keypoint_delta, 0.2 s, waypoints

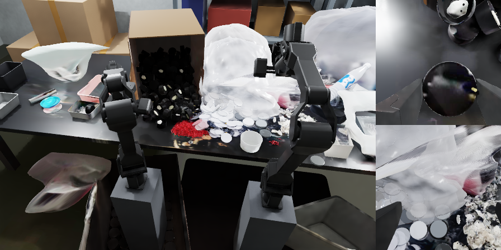R 327 443 798, 13 66 74, 99 -2 -15, 86. L -231 620 793, 6 90 42, 99 1 -17, 43. Camera 714, 0 65 76, 100 0 0

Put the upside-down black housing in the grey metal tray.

R500500500500499500500500500 L488492514486501505497503491
